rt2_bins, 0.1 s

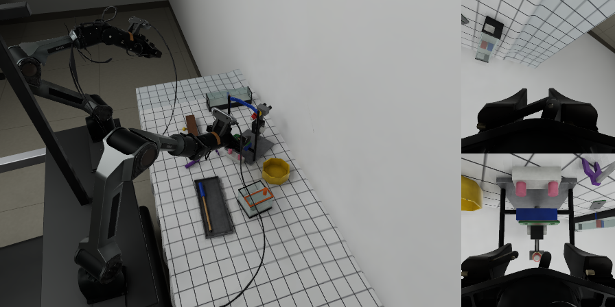R 445 55 120, 77 51 -39, -55 84 0, 81. L 236 423 254, 66 40 -63, -56 82 -7, 27. Camera 199 -694 836, 20 67 -72, 96 -28 0

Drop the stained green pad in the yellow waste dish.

0 128 128 128 128 128 128 45 128 128 128 128 128 128 183
